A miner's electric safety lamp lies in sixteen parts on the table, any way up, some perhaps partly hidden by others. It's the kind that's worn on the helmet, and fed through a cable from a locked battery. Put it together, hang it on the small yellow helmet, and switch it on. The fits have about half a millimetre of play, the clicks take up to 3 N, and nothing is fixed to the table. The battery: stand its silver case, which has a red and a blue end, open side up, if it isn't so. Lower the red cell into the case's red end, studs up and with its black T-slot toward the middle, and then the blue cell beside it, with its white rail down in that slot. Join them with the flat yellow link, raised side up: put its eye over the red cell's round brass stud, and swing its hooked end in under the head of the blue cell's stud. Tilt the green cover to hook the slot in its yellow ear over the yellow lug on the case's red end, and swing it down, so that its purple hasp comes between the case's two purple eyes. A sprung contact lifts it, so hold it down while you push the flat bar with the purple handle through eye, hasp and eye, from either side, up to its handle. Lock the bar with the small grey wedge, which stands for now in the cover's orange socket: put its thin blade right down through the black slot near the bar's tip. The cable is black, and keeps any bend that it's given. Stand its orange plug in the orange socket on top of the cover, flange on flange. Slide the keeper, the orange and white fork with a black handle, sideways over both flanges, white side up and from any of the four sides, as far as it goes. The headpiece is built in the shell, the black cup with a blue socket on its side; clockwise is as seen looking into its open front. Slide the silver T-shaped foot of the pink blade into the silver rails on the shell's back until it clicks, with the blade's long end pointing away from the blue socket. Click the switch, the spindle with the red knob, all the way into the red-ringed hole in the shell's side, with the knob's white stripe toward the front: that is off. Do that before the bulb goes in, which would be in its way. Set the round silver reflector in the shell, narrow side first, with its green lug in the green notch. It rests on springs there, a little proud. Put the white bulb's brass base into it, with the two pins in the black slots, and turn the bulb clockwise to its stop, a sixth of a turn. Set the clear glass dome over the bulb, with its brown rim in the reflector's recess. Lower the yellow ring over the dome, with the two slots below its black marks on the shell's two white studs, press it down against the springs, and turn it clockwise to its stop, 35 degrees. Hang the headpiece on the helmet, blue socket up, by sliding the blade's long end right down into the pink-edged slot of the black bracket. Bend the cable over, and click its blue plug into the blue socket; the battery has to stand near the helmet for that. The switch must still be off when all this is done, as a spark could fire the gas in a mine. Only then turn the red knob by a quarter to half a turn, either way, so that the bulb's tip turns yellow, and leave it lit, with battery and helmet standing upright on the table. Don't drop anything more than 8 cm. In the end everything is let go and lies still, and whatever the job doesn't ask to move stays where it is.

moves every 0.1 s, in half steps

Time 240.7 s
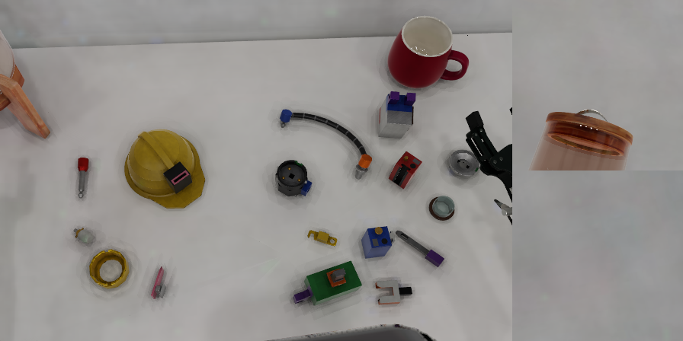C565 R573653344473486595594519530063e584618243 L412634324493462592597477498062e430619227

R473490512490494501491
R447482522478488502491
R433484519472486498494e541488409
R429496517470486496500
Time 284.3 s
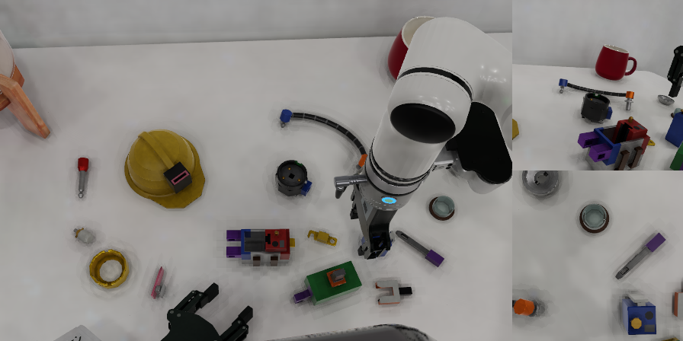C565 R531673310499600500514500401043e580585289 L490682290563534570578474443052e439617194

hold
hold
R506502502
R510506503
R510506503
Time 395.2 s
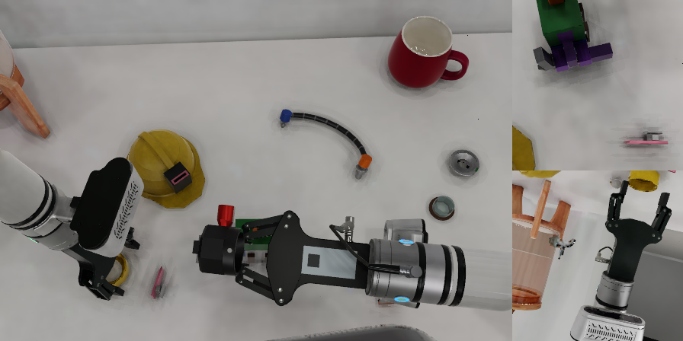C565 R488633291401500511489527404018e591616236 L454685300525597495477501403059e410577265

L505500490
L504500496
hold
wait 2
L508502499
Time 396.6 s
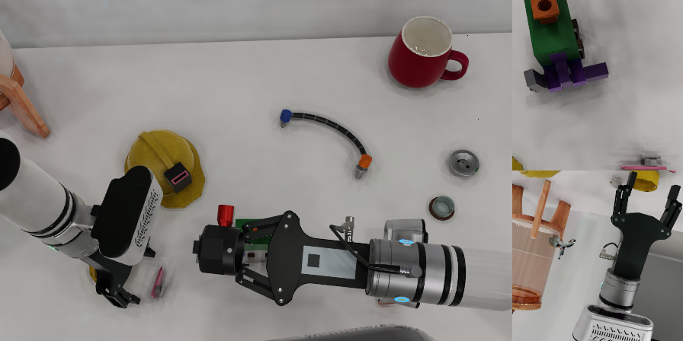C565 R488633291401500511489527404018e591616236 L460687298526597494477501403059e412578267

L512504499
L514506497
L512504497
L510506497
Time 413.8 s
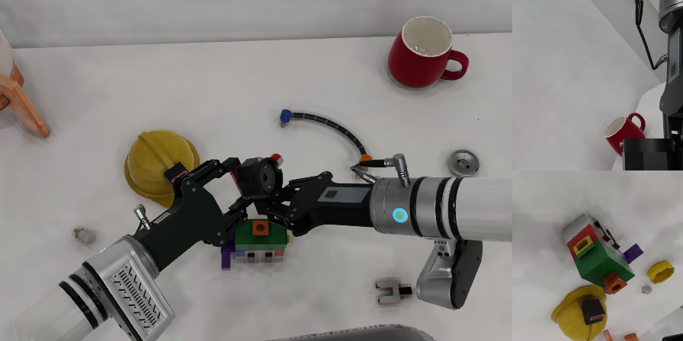C565 R499652313421555527449463423018e609589266 L494650318570519569542567439042e406604229

L496504500
L496504500
L496504500
L496504500
L496504500
L496504500
L496504502
L496502502
L498502500
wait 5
L498502500500500500516
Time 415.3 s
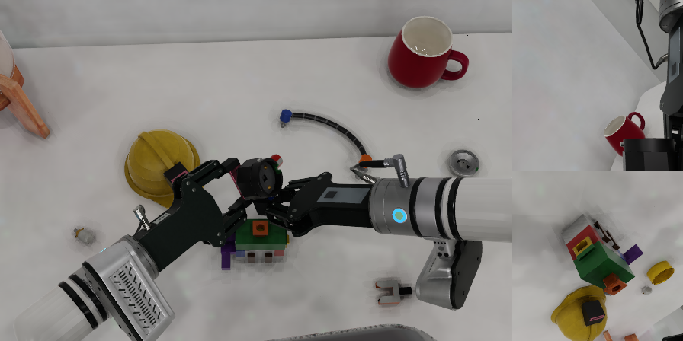C565 R499652313421555526449463423018e609589266 L494650318569519569542567439043e406604229

L498502500500500500516
L498502500500500500513
R498496498
R498496498
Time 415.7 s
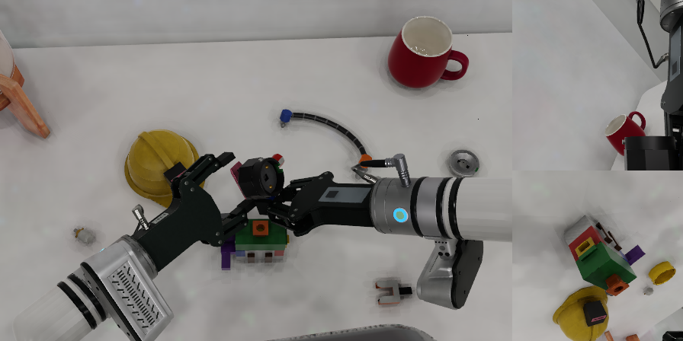C565 R500653313421555527448463423018e609589266 L494650318569519570543567439057e405604228

R498498498
hold
L483494481
L465488462
R508506497492512497490 L452490476497500512473
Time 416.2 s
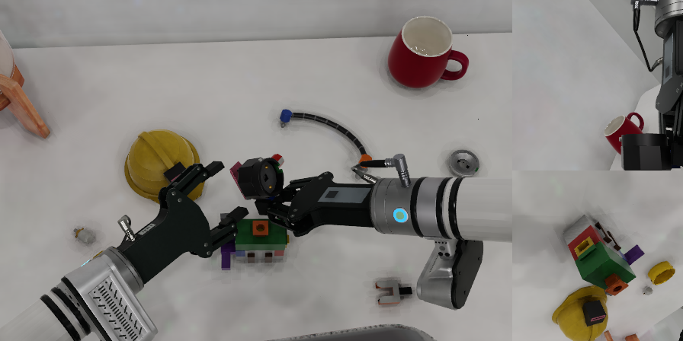C565 R500653313421555527447461425018e609590265 L490649314569520569541568439052e402601226

R518514499485526493490 L450490498496500522473
R522518496489528491490 L452498524494498531483
R522522494485530491490 L456516533493498537500
R519524489481530491490 L459522535493502539500
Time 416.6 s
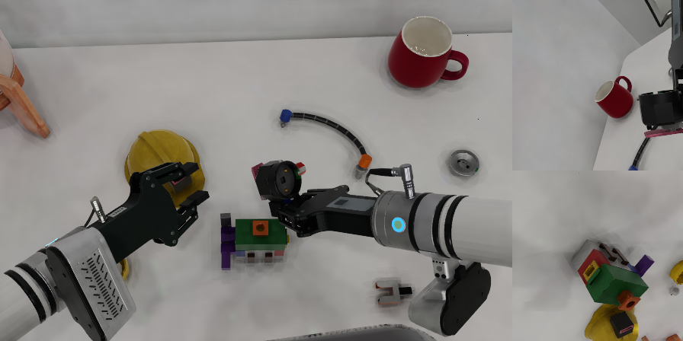C565 R505656313432564537429458443018e608598257 L480651318562539568526572436031e397594227

R519520493481530491490 L456526533493502539500
R519518493483530493490 L450532534493502539500
R520518495483530493490 L450536530491504537500
R520520495483530491490 L448540528491504537500
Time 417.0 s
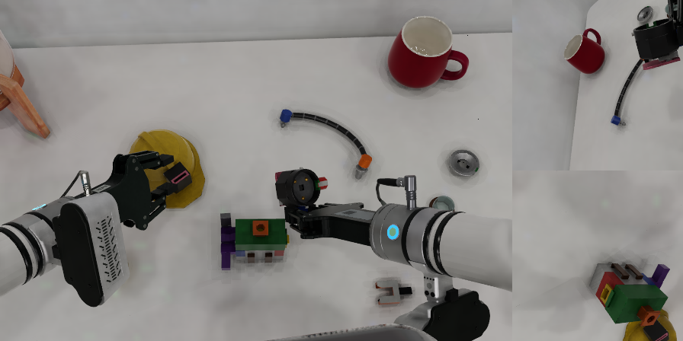C565 R510661312445572542417456467018e601607252 L470658324550558564505572431031e395588235

R518516497483530491490 L446542528491504537500
R508508497490518495490 L467526516494502523500
R508508497490518497490 L465522515494502521500
R516514499486526495490 L453538514490504527500
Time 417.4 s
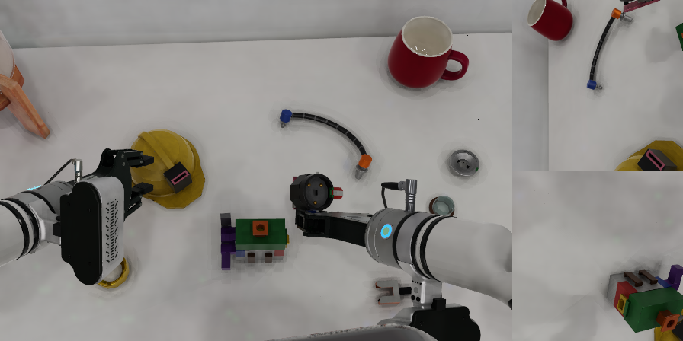C565 R514664312456579543410457487018e595611251 L461666327539571559490566426031e396582244

R510510497490518495490 L461526515494504523500e508462548
R508508499492518495490e462518503 L465522513492504523500e514460551
R518512499487526493490 L453532512488508529500
R508510497490518495490 L463522513492504521500
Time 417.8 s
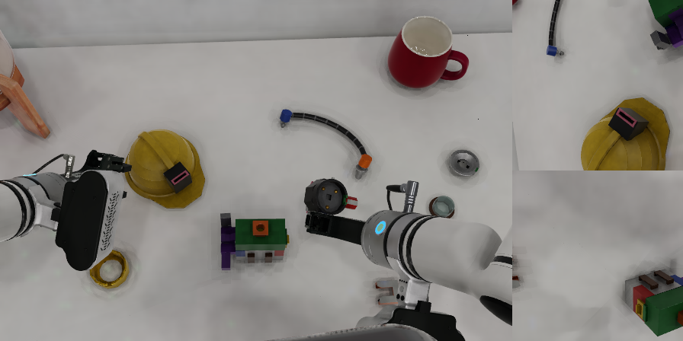C565 R517666311466584543408461504018e588615252 L452673329527581552477558422031e399574255

R510510497490518495490 L465516513492504521500
R520516499485526493490 L454530501484506527500
R520518499481530491490 L446530502480508532500
R520518499481530491490e465496539 L456522501480510528500e533498534
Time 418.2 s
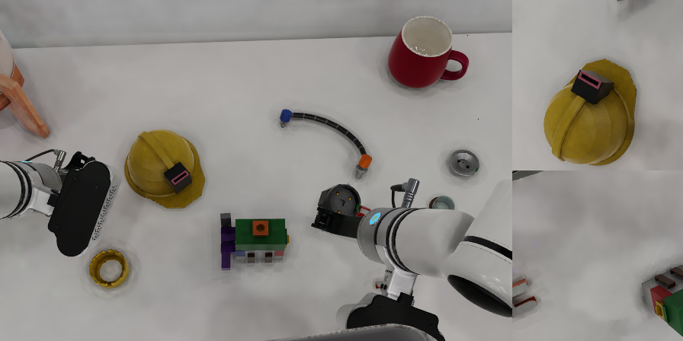C565 R521669311478590538410467527018e581616256 L441679329512591540461542418031e406568264

R518516497483530491490e471492540 L461518493478510526500e525516518
R522518496483530489490 L460524475474506524500
R522518498483530489490 L466518470472508524500
R522518498481530491490 L476510472471510520500
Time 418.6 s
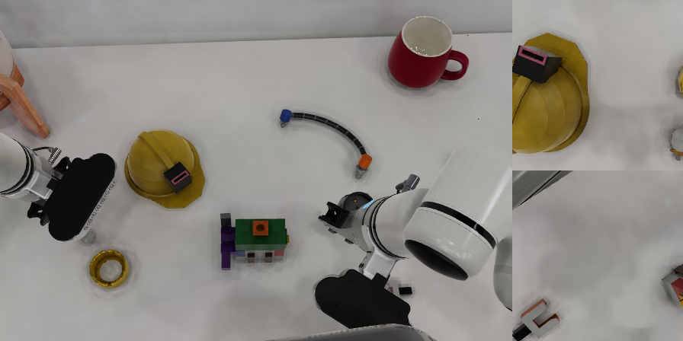C565 R525672310491595531415476548018e575615261 L433682325499597525451521415031e411570269

R522518496481530491490e479484538 L479514465471512518500e538530519
R520518495481530491490e485478541 L483518463471512518500e541538517
R526518498483530489490 L492516471481506509500
R528522498483532489490 L505506490494502502500
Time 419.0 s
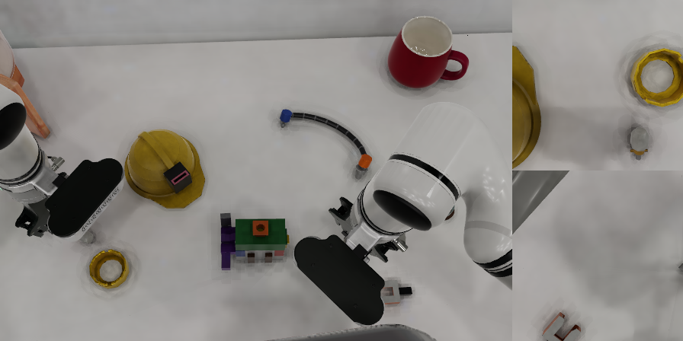C565 R531677310503598518430489571018e570612268 L429685319488599508444500417031e418574272

R520526495483528491490 L506500502
R516526497485522493490e492480529 L504500500
R512524497490516495490e502480528 L504500500
R512518503496508494490 Le498510494
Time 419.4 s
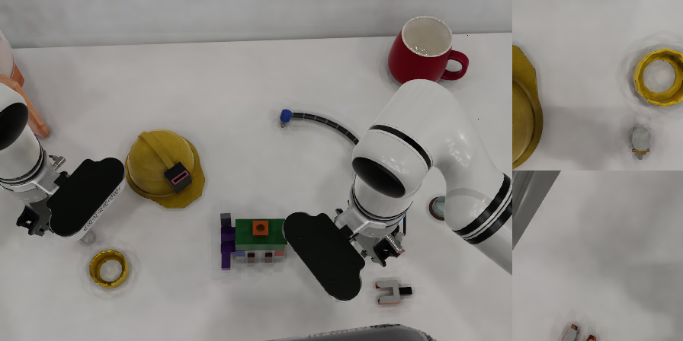C565 R533682309509599508441499581018e568610272 L429684319488599508444500417031e418575272

R506516502 Le496512494
R502514500 L500504494
R502514500e511492509
R504516498e513490511
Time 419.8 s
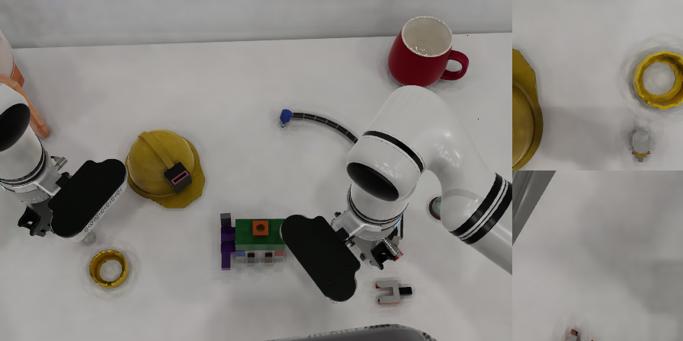C565 R533685308509599507442499581018e568609273 L430685319488599508443500418031e418576272

R506514504
R506508504
R504504500
hold
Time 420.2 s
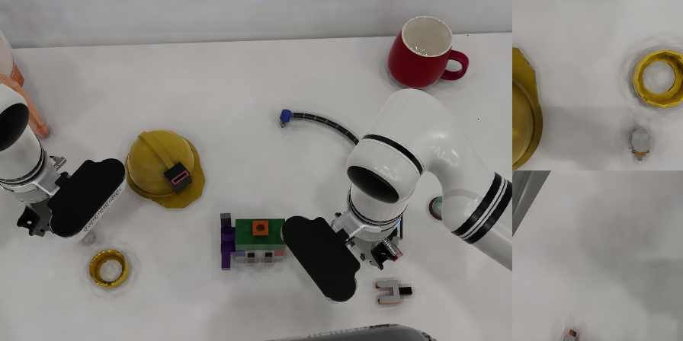C565 R533686309509599508442499581018e569608273 L429685319488599508443500417031e418576272

hold
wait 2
R504506500
R504512502
R502514502
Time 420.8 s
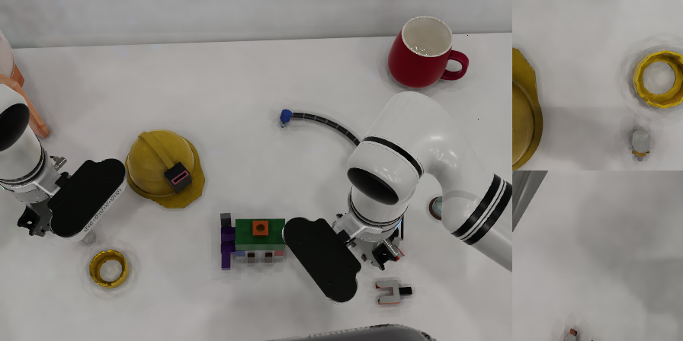C565 R534688309510599508442500581018e569608273 L429685319488599508443500418031e418576272

R500512500
R498508498e505490512
R498504498e505488514
hold
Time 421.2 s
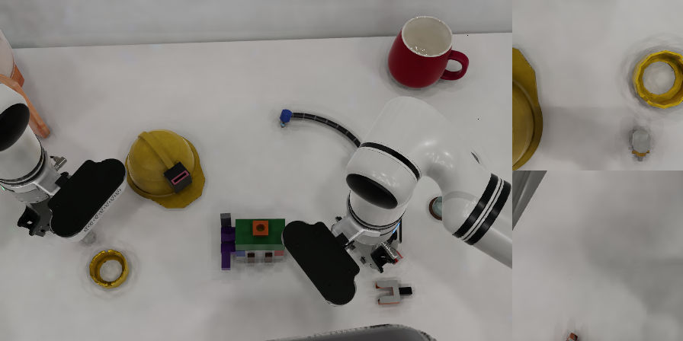C565 R534689309510599507442500581018e570608274 L429685319488599508443500418031e418576272

hold
hold
hold
R500500500500500500517
R500500500500500500517
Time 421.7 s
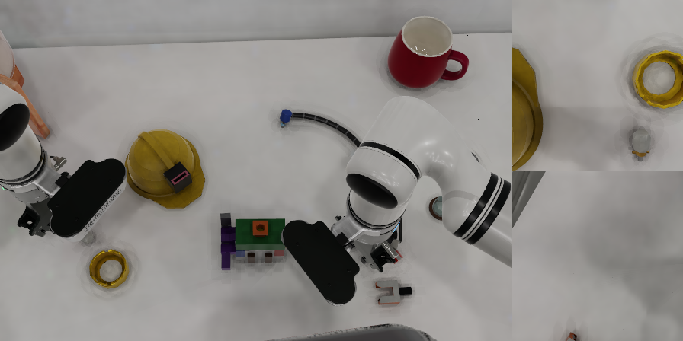C565 R534689309510599507442500581026e570607274 L429685319488599508443500418031e418576272

R500500500500500500513
hold
hold
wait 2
R496474498
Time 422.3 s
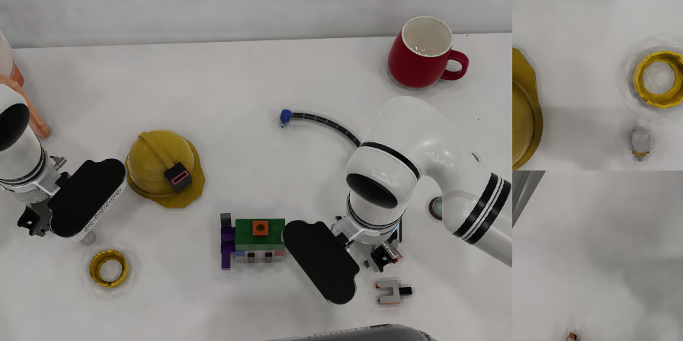C565 R534689309510599507442500581033e570607275 L429685319488599508443500418031e418576272

R494448496
R507436512502488500528
R524438524504476500528
R539452537506468498517
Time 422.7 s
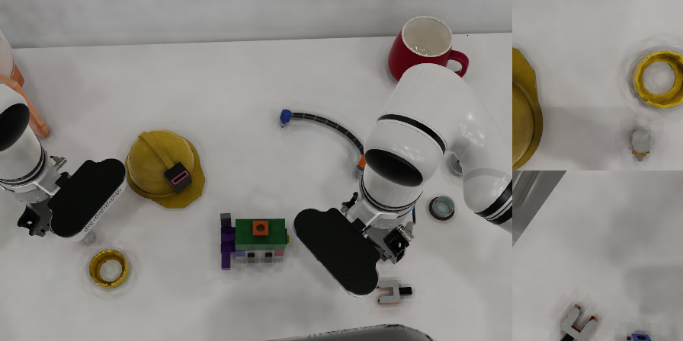C565 R536677311509599510432499574059e574603278 L429685319488599508443500418031e418576272

R543466543506464498500
R545474545506464498500
R547478543504466498500
R547482543504466500500
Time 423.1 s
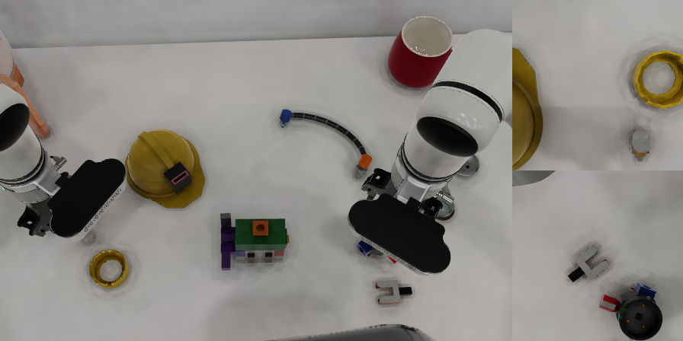C565 R543673319508599514416498555060e581598280 L429685319488599508443500418031e418576272

R547484545506466500500
R547490543506466498500
R545494543506466498500
R549500542504466498500
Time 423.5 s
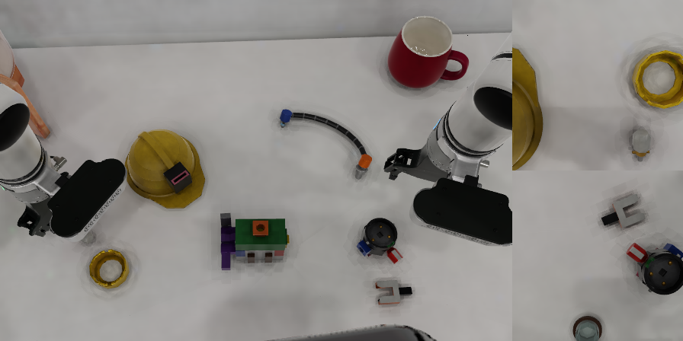C565 R552670329503598520403498526060e591593280 L429685319488599508443500418031e418576272

R551504540504466498500
R549508540504468500500
R547512541504466500500
R549516540504468498500
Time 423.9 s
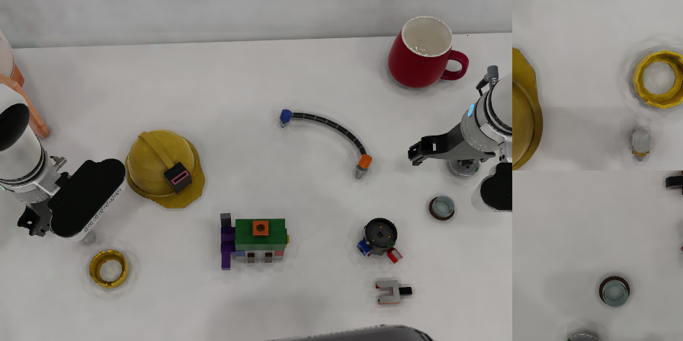C565 R561672337498597523400498498060e597590278 L429685319488599508443500418031e418576272

R549518540504468498500
R543522537504470500500
R538522529504476500500
R530518522502482500500
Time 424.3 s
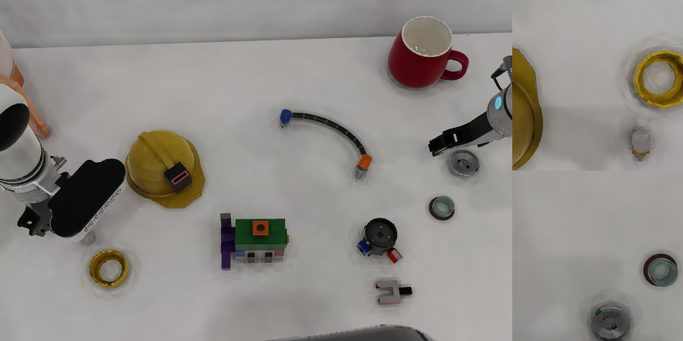C565 R569676344494597525403500476060e599588278 L429685319488599508443500418031e418576272

R517510513500490500500
R511508513502492500500
R509510513502490500500
R511512511500492500500
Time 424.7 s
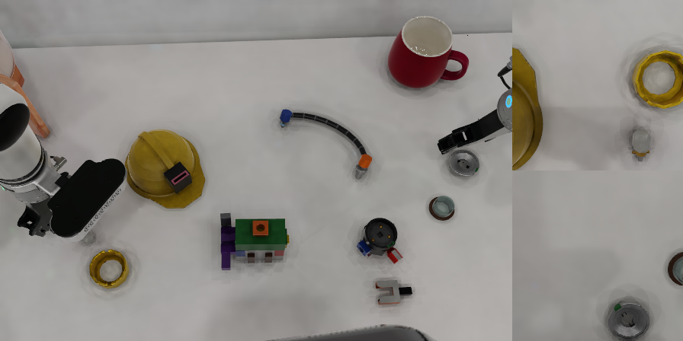C565 R572678346493597525405501469060e598588278 L429685319488599508443500418031e418576272

R507510510500492502500
R505508510502492502500
R505508508502494500500
R504510506500494500500
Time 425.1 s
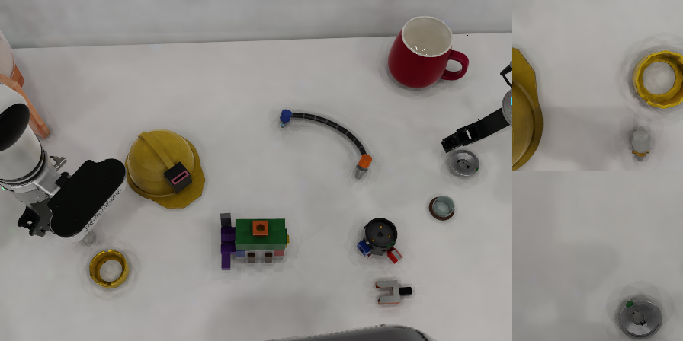C565 R574680348491596525407501464060e597589278 L429685319488599508443500418031e418576272

R502508506
R500504504
hold
hold
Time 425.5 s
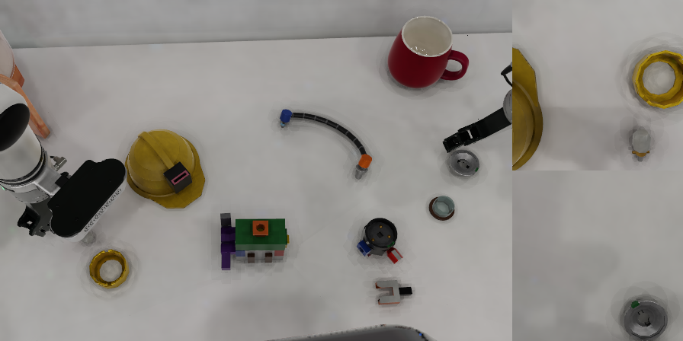C565 R575681349491596525407501463060e597589279 L429685319488599508443500418031e418576272

hold
hold
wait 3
R502504496 L504504498
R503508492 L508506495
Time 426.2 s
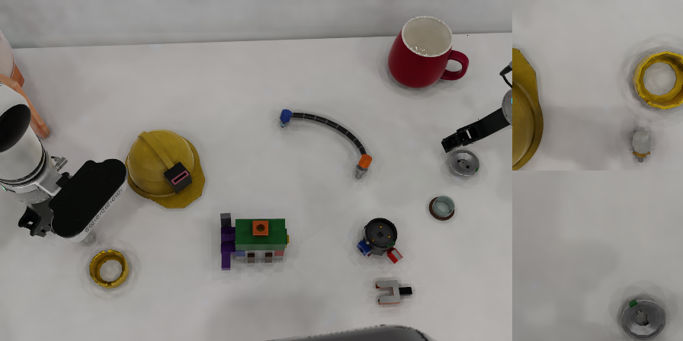C565 R574681349490596525407500463060e597589279 L430685319488599508444500417031e418576272

R503510490 L510508493
R505512490 L508508493
R505512488 L508508493
R507512487 L506508496
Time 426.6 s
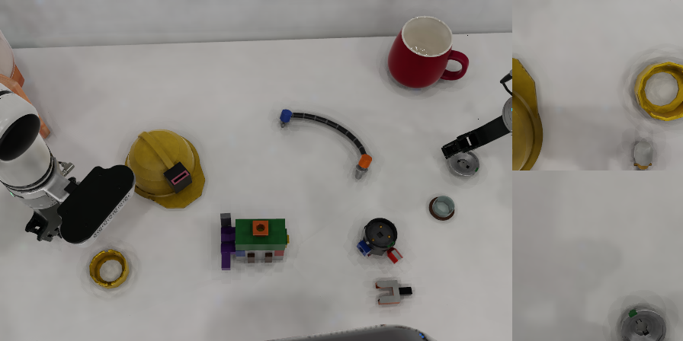C565 R575683347490596525407500463060e598590277 L432686318488599508444500417031e419577272

R507512489 L506510496
R507512489 L506510496500498500500
R505512490 L506508496
R505512490 L504510496
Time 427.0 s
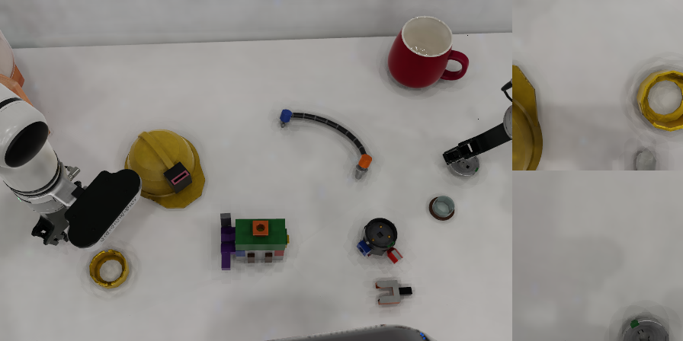C565 R575685346490596525407500463060e598591276 L433688317488599508444500417031e419578272

R505514490 L502514496
R505512490 L502512496
R503514490500498500500 L498512500
R503514492 L498514500
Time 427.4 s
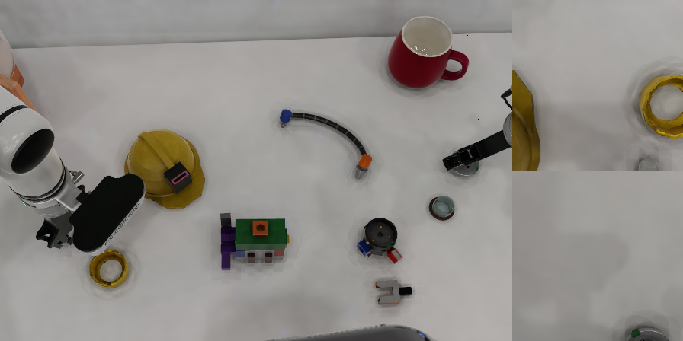C565 R576687344490596526407500462060e599592275 L434690317488599508444500417031e420579272

R503514492 L498512498
R504514496 L498512500
R504518498 L494514502
R504516500 L496512500
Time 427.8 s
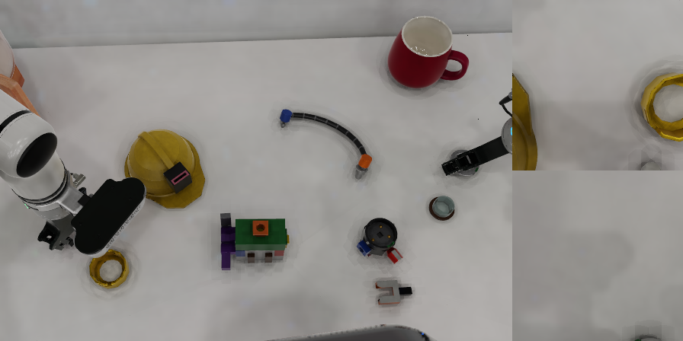C565 R576690344490596525407500462060e598593274 L433693317488599508444500417031e421581272

R500514502 L498508498
R498512502 Le500510494
R498512502
R500506500
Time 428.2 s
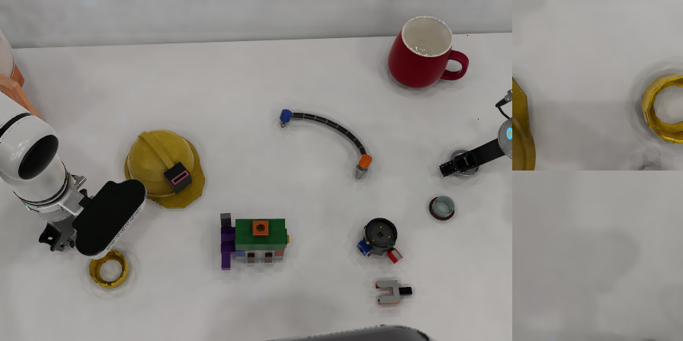C565 R576692344490596525407500462060e596594275 L433693317488599508444500417031e421583271

hold
R500500498500500498472 L498500500500500500477
R500502498500500498472 L498500500500500500477
R502502498500498500482 L498500500500500500486
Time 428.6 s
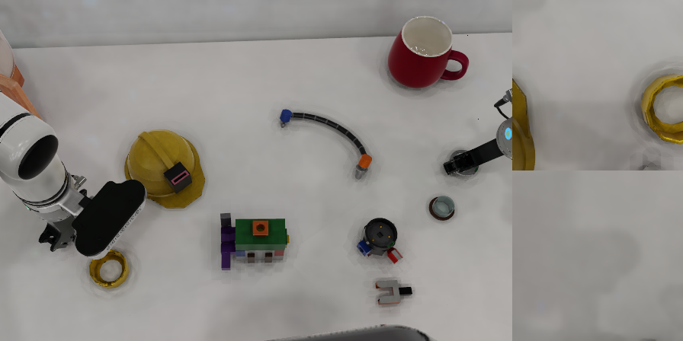C565 R576692345490596526408501462044e596594275 L433693317488599508444500417016e421583271

R502502498500498500490 L498500500500500500492
R502502498498502500490 L498500500500500500492
R502502498498502500490 L498500500500500500492
hold
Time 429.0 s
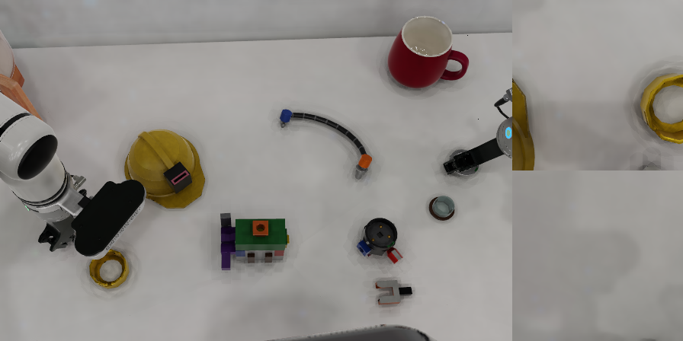C565 R576692345490596525407500462044e596594275 L433693317488599508444500417016e421582271

hold
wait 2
R500474498 L502472500
R498446496 L502446500
R479436488502504500490 L522428502499494490490
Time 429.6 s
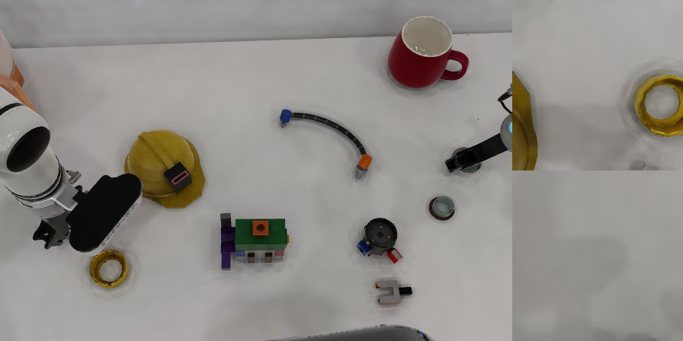C565 R575686343490596525407500464044e599592275 L434687316490599507445500416016e418579271

R462444469502510500490 L540426501497488482490
R448464454502508500490 L548444498495488480490
R449478456502508498490 L548462496495488480490
R446484454500508498490 L550470494495486480490
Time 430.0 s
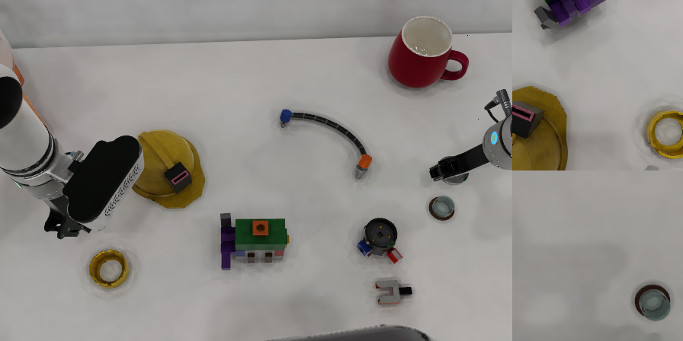C565 R565679334493596526404500473044e602592272 L444677315503600503454504412016e415574271

R462490473 L530480498497492488490
R462490471500504500490 L532482496497492488490
R457486463502510500490 L546478493497490482490
R436484453500508502490 L554476492496488478490
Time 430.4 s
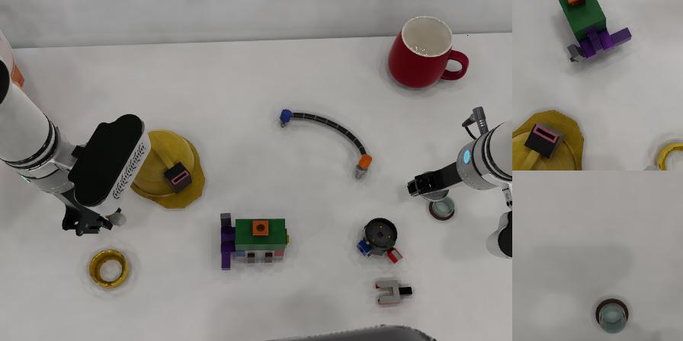C565 R557677327495596526402500479044e601594271 L452672314514599501461507408016e414573270

R462490471 L530486494497492488490
R460488473500504500490 L532486494495490486490
R453486465502510500490 L548482492495488480490
R436484455502508502490e464530501 L552480494494486478490
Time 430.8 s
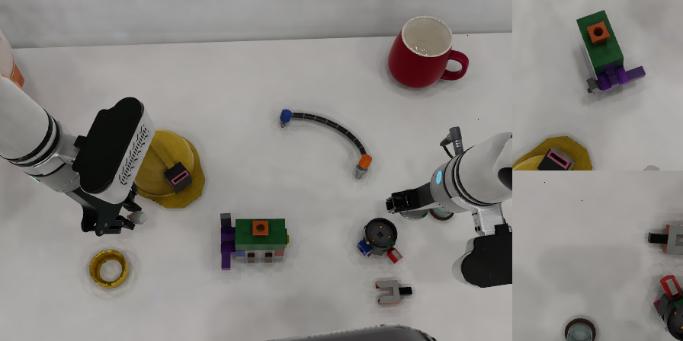C565 R549675320497596527401500486044e597598272 L459669313526597500469508405016e413574269

R445494460500506502490e460532499 L560482492494484476490
R447504462500506502490 L570480491492482473490e495530484
R466506476 L549488490495488480490e497526488
R479520492 L549496486495488480490
